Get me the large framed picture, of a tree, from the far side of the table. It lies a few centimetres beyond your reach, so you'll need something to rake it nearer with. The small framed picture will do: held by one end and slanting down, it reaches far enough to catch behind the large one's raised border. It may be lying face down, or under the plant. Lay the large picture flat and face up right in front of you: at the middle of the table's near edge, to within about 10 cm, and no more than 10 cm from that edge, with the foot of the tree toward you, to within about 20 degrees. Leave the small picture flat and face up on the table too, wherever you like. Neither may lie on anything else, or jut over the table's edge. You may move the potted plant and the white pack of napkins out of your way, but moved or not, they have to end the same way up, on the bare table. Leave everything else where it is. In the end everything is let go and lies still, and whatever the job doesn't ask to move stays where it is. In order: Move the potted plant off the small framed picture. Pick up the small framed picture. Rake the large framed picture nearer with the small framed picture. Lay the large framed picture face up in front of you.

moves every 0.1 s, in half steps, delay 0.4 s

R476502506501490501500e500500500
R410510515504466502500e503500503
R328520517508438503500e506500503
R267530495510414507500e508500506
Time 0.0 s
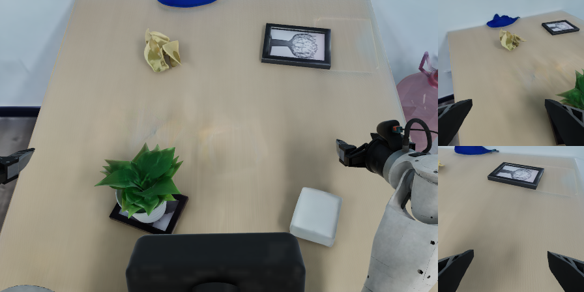C558 R577683367480560578597502523080e554675255 L405648345534559573590501457080e394638226

R239540452509400510500e511498506
R243544410511398512500e511498506
R273546374508402512500e510498505
R325544362505416512500e510498505
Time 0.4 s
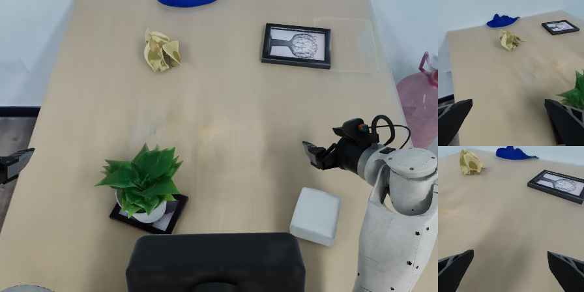C558 R550686369454555570584502554080e555675255 L405648345534559573590501457080e394638226

R379536380504436510500e508498503
R437526422500460506500e506500503
R480512469499484501500e503500503
R497502497
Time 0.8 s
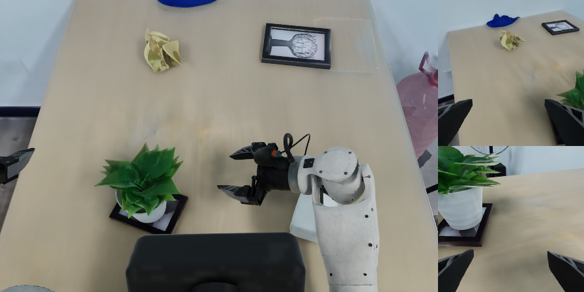C558 R495695345411543516518500598080e556675256 L405648345534559573590501457080e394638226

hold
hold
hold
hold
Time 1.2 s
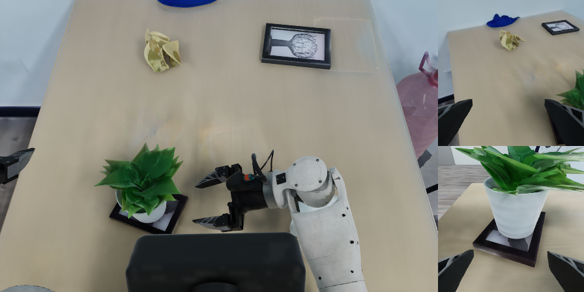C558 R487698335409541501501501600080e556675257 L405648345534559573590501457080e394638226

R470516509500502500500e483502505
R397544521e442502523
R334556520e409498537
R347532508e419494533
R422504501e458496517
R480494502
hold
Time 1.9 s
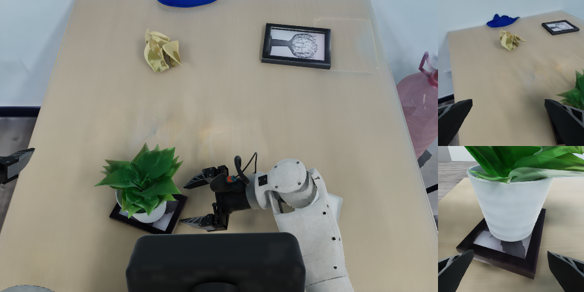C558 R470707338410543502503500600080e551675260 L405648345534559573590501457080e394638226

hold
hold
R499498501501500501460
R499498501500500500460
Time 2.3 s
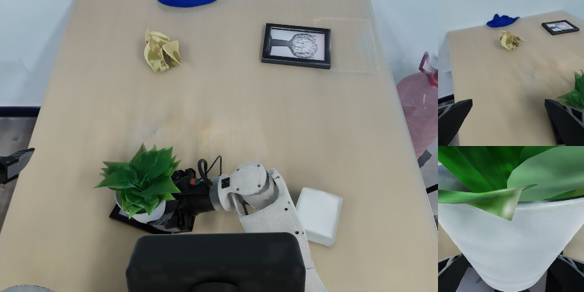C558 R460708338409541501502501600080e543675263 L405648345534559573590501457080e394638226

R500500500500500500460
R500500500500500500460
R500500500500498500460
hold
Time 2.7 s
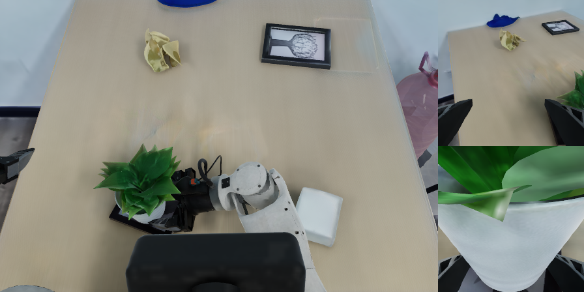C558 R460708338409541501502500600076e543675263 L405648345534559573590501457080e394638226

hold
hold
hold
R505476514
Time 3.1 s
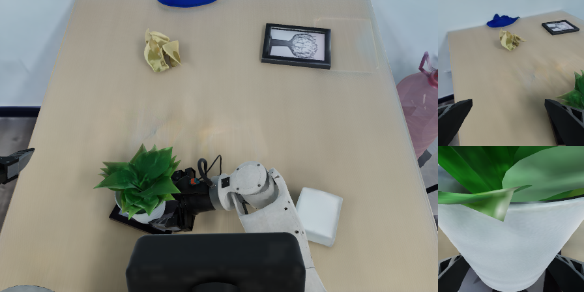C558 R460708338409541501501500600076e543674263 L405648345534559573590501457080e394638226

R512450527
R514434539
R514434539
R509462524e523496525
R504484513e522498512
R506504503
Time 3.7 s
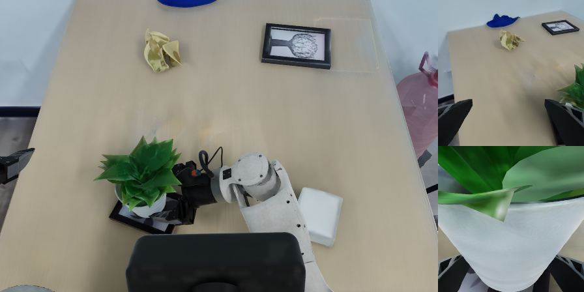C558 R461700342409541500501501600076e544674266 L405648345534559573590501457080e394638226

R503500503
hold
R502504509500502500490e501500501
R510512529501506499490e500496511
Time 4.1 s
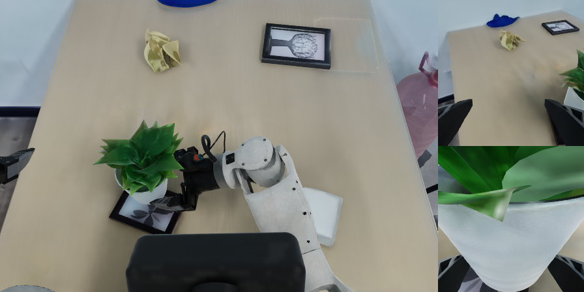C558 R462695345409541500501500600076e546673270 L405648345534559573590501457080e394638226

R519524556501510499490e500492527
R526530582502514496490e498486542
R534534599502518496490e498482554
R536530611501520499490e496476561
R539528613501522499490e497470565
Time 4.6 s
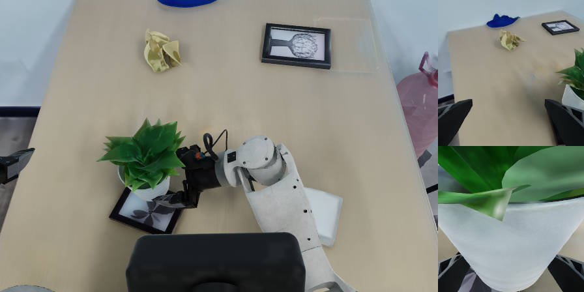C558 R464699351409542504505500600076e546672273 L405648345534559573590501457080e394638226

R542522614501522499490e496466566
R541514606501522501490e496460566
R536508598500520503490e496458564
R531502583501518504490e496458558
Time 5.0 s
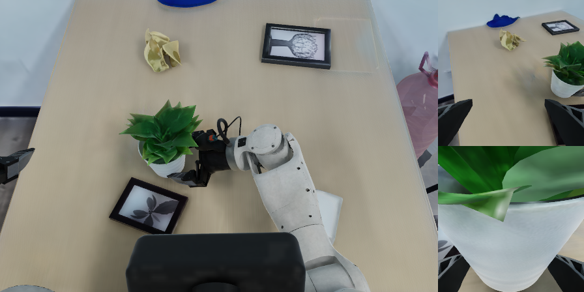C558 R473707372412544518519499598076e546668284 L405648345534559573590501457080e394638226

R527500570500516503490e497460549
R519500553500514503490e496466539
R511498539500510503490e497474530
R505500520e498482518
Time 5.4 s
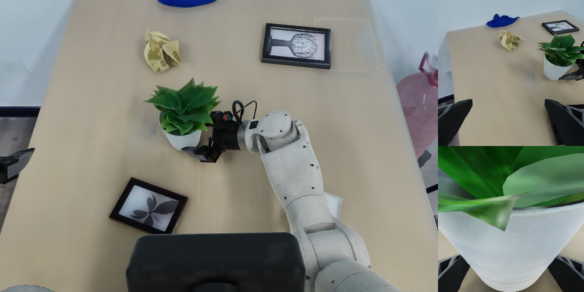C558 R481710392415542531534499594076e545661296 L405648345534559573590501457080e394638226

R501500507e498492507
hold
hold
hold
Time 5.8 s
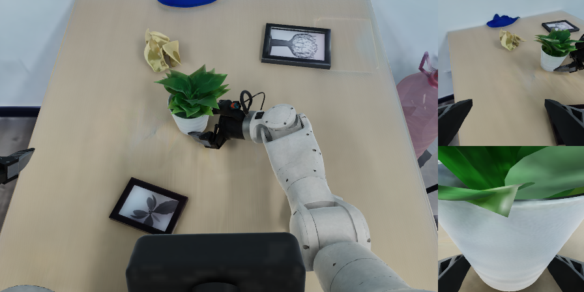C558 R484710400416540537541500591076e545655302 L405648345534559573590501457080e394638226

hold
R499500499500500500514
R500500500500500500505
R526500487
R555500474
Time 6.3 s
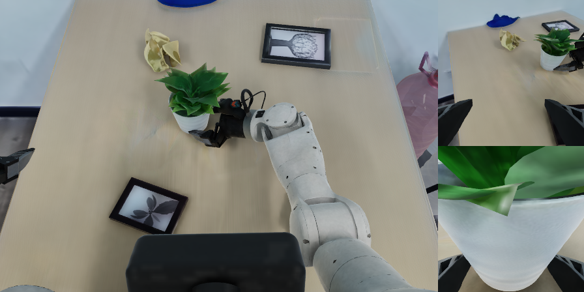C558 R484710400417541537541500591076e545655303 L405648345534559573590501457080e394638226

R562508473
R563500472
R562482470
R558482477
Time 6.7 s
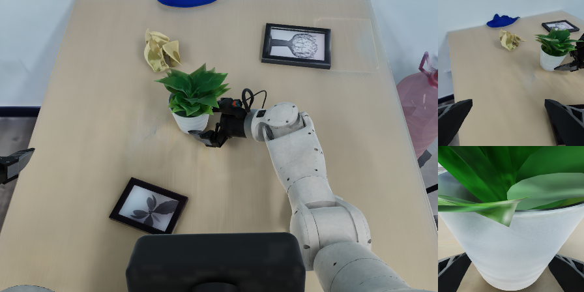C558 R488708398416540537540500592079e547657300 L405648345534559573590501457080e394638226

R552466477
R553442475
R559430476
R559432476
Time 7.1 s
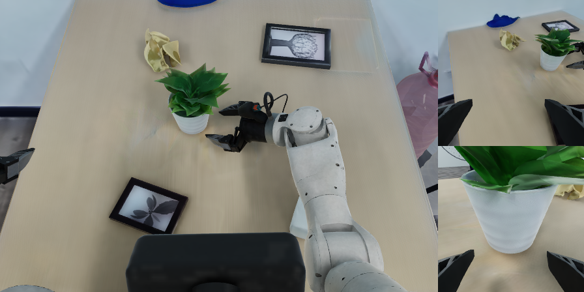C558 R499705393416540537541500591079e552663292 L405648345534559573590501457080e394638226

R539464486
R517494495
R504506496
R503502497
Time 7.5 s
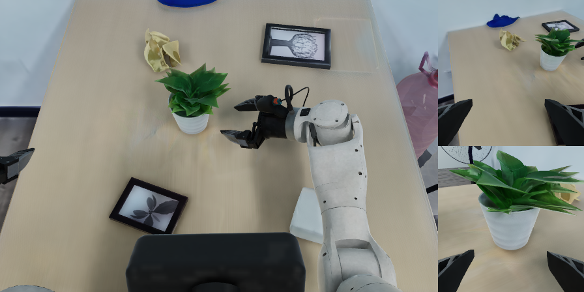C558 R507693389416540537540501591079e556666287 L405648345534559573590501457080e394638226

hold
hold
hold
hold
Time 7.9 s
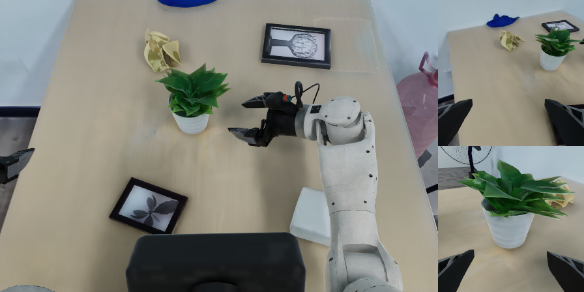C558 R511690388417541537541500591079e559667285 L405648345534559573590501457080e394637226

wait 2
L501502501500502503500e496496501
L510504505497508508500e486484508
L521510511495518515500e472466517
L533518516493528525500e462450527
L545530516490534531500e456436538
L556540514487542533500e455426552
L565552508484550536500e458418566
L575562502483556538500e464416579
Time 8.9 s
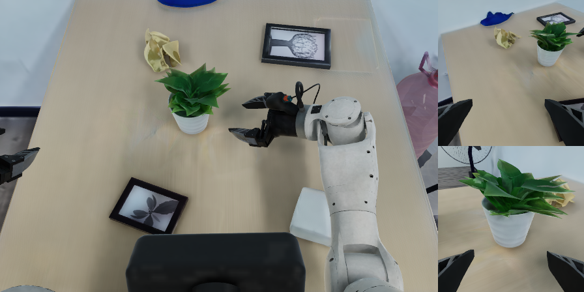C558 R511690388417541537541500591079e559667285 L408650347535565568584510447080e389631230

L580574492482560536500e474420589
L582582479479562533500e486424600
L579586468477562532500e497432606
L577586456478564529500e508444609
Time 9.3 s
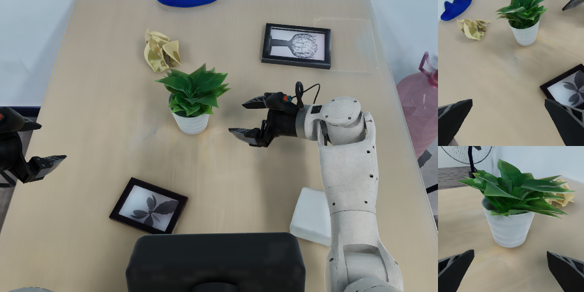C558 R511690388417541537541500591079e559667285 L421659350537579549556523420080e382616243

L570582449478562523500e518456606
L557574447478556520500e526466596
L547566448481550518500e529478585
L538556449482542513500e528486569
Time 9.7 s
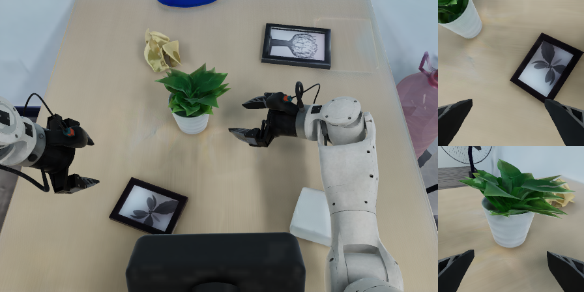C558 R511690388417541537541500591079e559667285 L439675344533592520509518402080e380602263

L526540460487530509500e522492550
L514524477494518505500e513496529
L503512489497508503500e505498512
L502504496
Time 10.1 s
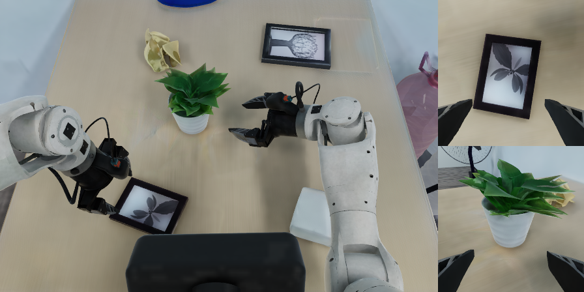C558 R511690388417541537541500591079e559667285 L449688334524597496471504404080e384597280

hold
hold
hold
L506536492e505508512
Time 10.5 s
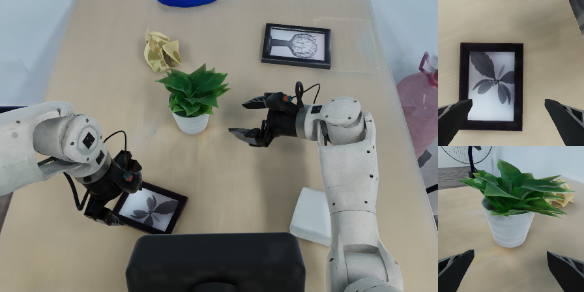C558 R511690388417541537541500591079e559667285 L451691332521597492464500407080e387596285

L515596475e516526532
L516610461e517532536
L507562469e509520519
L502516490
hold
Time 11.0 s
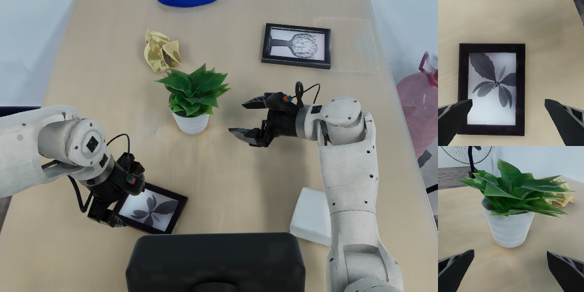C558 R511690388417541537541500591079e559667285 L453699331522597494464502407080e388597287

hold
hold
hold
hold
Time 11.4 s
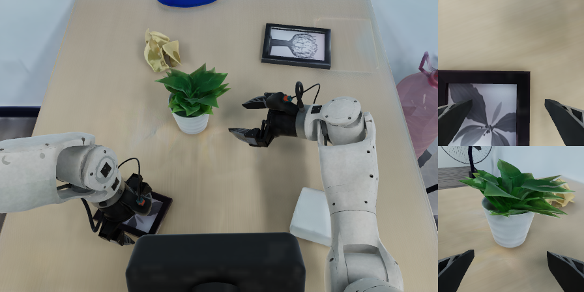C558 R511690388417541537541500591079e559667285 L454707327521597491463499407080e389600291

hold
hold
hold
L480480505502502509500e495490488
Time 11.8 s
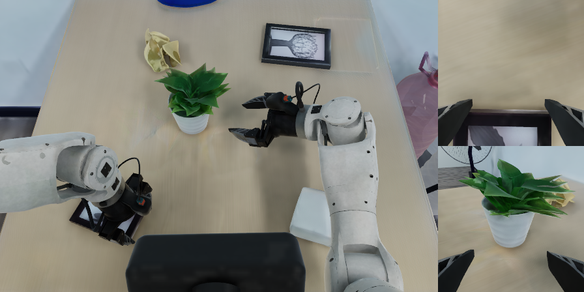C558 R511690388417541537541500591079e559667285 L454707327521597491463500407080e389600291

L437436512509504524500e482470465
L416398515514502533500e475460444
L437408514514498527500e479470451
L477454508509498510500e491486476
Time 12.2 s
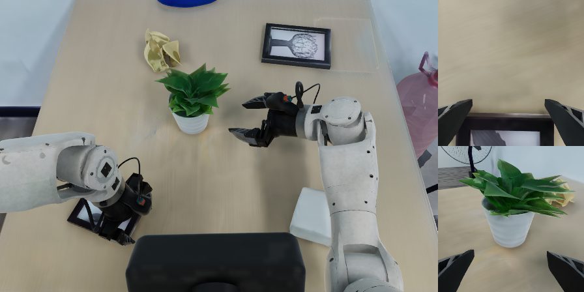C558 R511690388417541537541500591079e559667285 L452706327518598492463499407080e388599289

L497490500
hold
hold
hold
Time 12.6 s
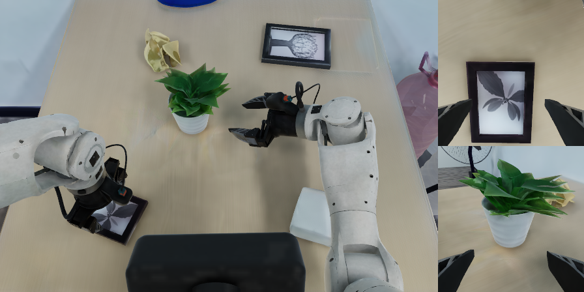C558 R511690388417541537541500591079e559667285 L439691330500600500463500407080e386594282

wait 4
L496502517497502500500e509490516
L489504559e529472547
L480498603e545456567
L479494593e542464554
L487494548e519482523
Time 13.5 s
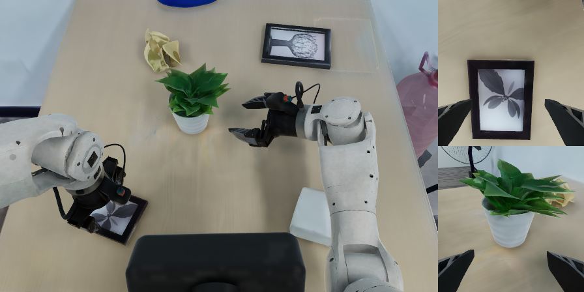C558 R511690388417541537541500591079e559667285 L439691330500600500463500407080e386593283

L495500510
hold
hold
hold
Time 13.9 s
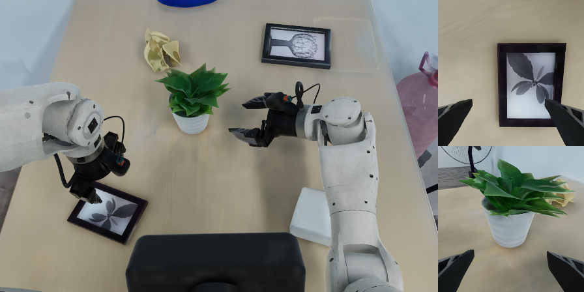C558 R511690388417541537541500591079e559667285 L437690345500600499462499407080e393587292

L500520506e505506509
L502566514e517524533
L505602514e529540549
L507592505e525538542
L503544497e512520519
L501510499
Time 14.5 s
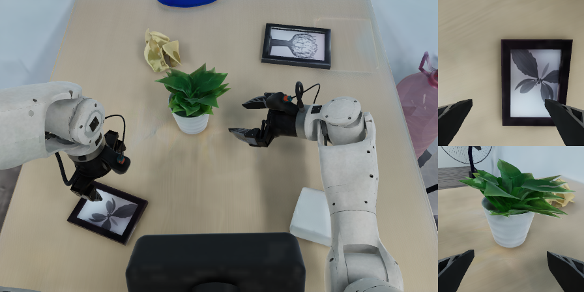C558 R511690388417541537541500591079e559667285 L437696348500600500462501407080e394589295

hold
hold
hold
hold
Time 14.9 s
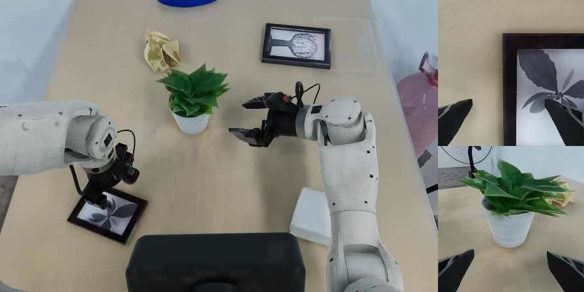C558 R511690388416541537541500591079e559667285 L438707348500600499462499407080e398594301

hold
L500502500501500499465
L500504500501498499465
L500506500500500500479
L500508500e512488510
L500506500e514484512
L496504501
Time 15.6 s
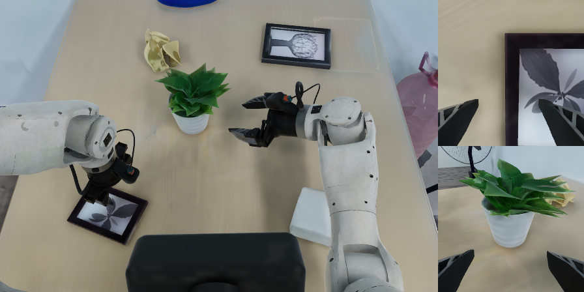C558 R511690388417541537541500591079e559667285 L438708348501600500463500407049e398593301

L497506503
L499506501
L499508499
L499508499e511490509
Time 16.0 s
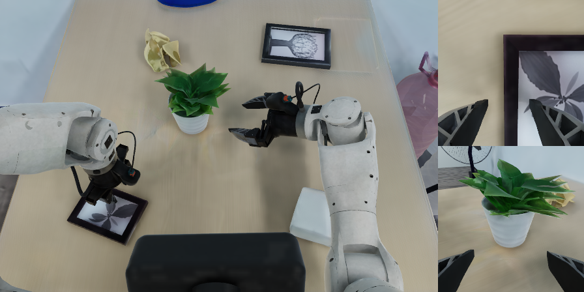C558 R511690388416541537541500591079e559667285 L438709348501600499462500407046e399592302

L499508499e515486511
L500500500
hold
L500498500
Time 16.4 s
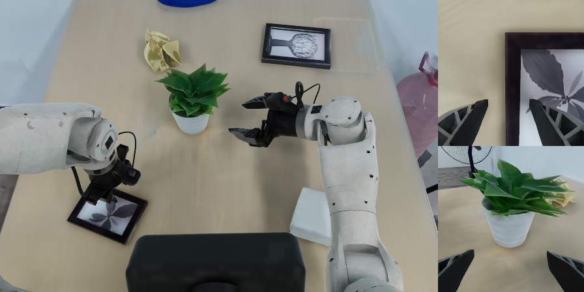C558 R511690388416541537541500591079e559667285 L438710348501600499462500407046e400592303

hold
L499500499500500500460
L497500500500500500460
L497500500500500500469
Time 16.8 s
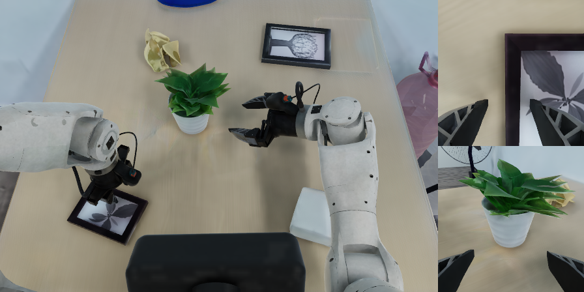C558 R511690388417541537541500591079e559667285 L438710348501600499462500407046e402591304

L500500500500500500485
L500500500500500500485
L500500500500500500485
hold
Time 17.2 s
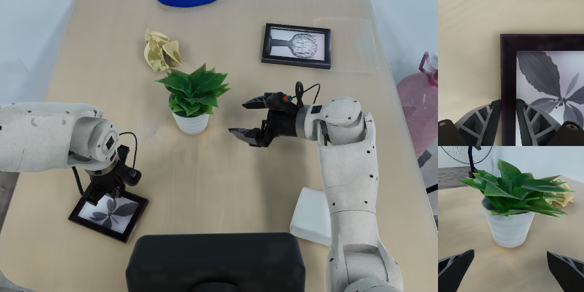C558 R511690388416541537541500591079e559667285 L438710348501600499462500407015e402590304

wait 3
L497454500
L497410500
L500434506
L500478506
hold
hold
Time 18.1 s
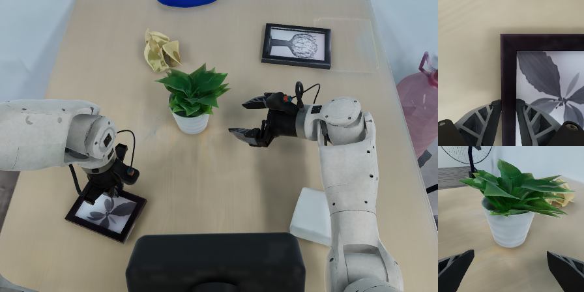C558 R511690388416541537541500591079e559667285 L438702348501600499462499407015e401588302

hold
L515468525500496503490e514490509
L561398575503486506490e544466530
L619338603506482500490e572448543
L620354577506488495490e564454531
L561430534503496497490e531478513
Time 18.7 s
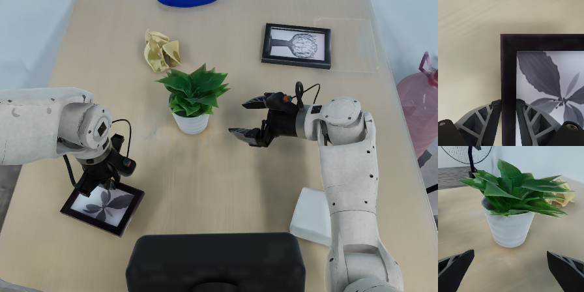C558 R511690388416541537541500591079e559667285 L438697348500600498464498407015e402583301

L512486508
hold
hold
hold
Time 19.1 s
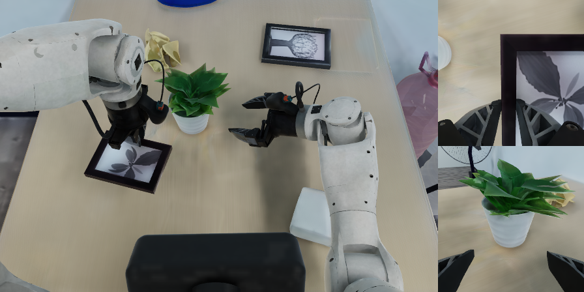C558 R511690388416541537541500591079e559667285 L456673362500600500472500404015e410577306

R503494503506500495500e504500499
R509476513522496480500e521496499
R513452520544488462500e544490503
R509428519562480449500e564482504
R493408504575470442500e579474503
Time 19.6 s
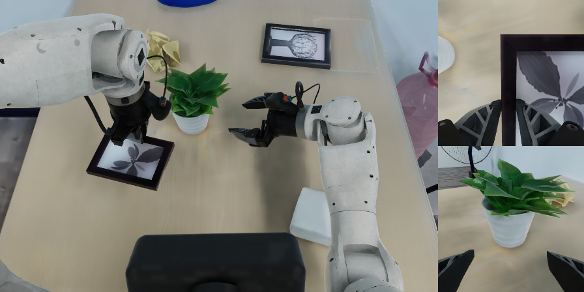C558 R511689388417541538541499591079e561666285 L457673363500600500473500404015e411576307

R466404475582460441500e589468499
R439418437580450445500e592460494
R419442395571440453500e590454491
R417468362561436463500e585452487
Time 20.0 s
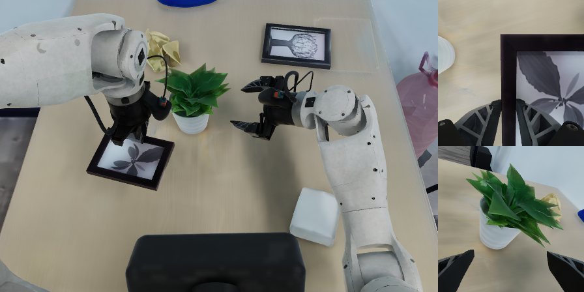C558 R510676390426549545519450585079e571663285 L457673363500600500473500404015e411576307

R427494344547438471500e577452483
R446510343533444477500e564456484
R466512371522456485500e547464486
R484508420512474492500e530476491
